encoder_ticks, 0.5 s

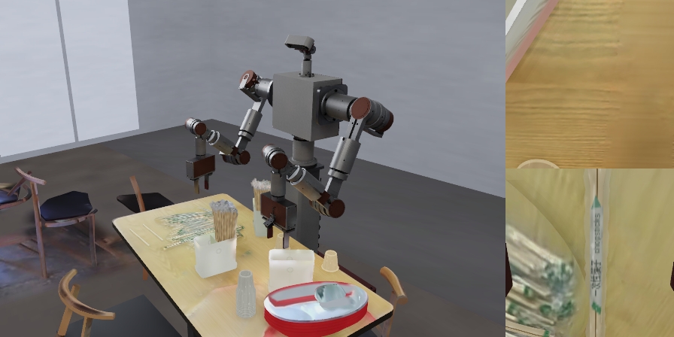R joints 128 -102 -89 -90 -13 127 70, 436 -221 112, 1 0 -100, -95 -32 -1, 58. L joints -117 -87 104 -108 -11 133 -20, 472 432 152, 0 1 -100, 1 -100 -1, 84. Camera 1325 1547 933, -52 -78 -34, -83 56 0
3503,883,1035,1025,1897,3492,2848,58,720,1058,3233,819,1921,3562,1823,84

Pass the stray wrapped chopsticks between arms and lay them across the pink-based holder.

3432,919,1002,1103,1959,3351,2895,32,720,1058,3233,819,1921,3562,1823,84
